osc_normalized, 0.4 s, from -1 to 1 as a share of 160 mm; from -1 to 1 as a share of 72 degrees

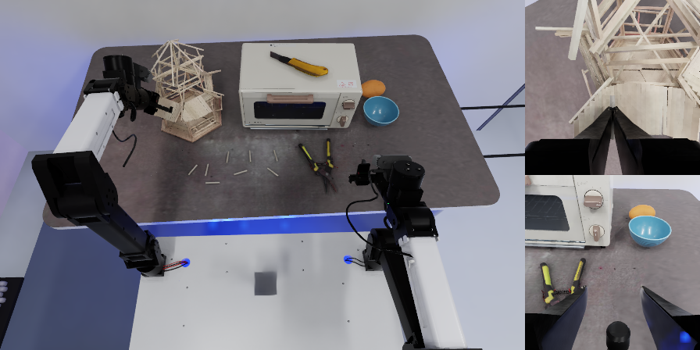R 230 -304 148, 88 0 -48, 0 -100 0, 55. L 432 317 182, 62 -5 -78, -33 -92 -20, 3. Camera -176 5 847, 47 -1 -88, -3 -100 -1

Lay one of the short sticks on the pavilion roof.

[0.000, 0.000, 0.000, 0.000, 0.000, 0.000, -0.28, 0.025, -0.009, -0.067, -0.002, 0.003, -0.007, 1.00]
